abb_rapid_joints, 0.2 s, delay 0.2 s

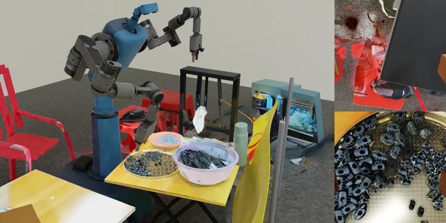R joints 4 52 -99 -94 -79 63, 220 -251 124, -37 12 -92, 8 99 10, 68. L joints -64 8 -114 -108 115 -37, 276 490 410, -2 -1 -100, 1 -100 1, 68. Camera 905 -1736 895, -32 88 -34, 94 35 0
T_ROB_R: MoveAbsJ [3.7,52.4,-98.5,-94.4,-79.5,62.8], vmax, fine, tool0;
T_ROB_R: g_MoveTo 68.0;
T_ROB_L: MoveAbsJ [-63.9,8.4,-113.8,-108.1,115.0,-36.8], vmax, fine, tool0;
T_ROB_L: g_MoveTo 68.0;

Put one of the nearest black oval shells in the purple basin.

T_ROB_R: MoveAbsJ [1.3,54.5,-97.5,-94.1,-79.2,71.1], vmax, fine, tool0;
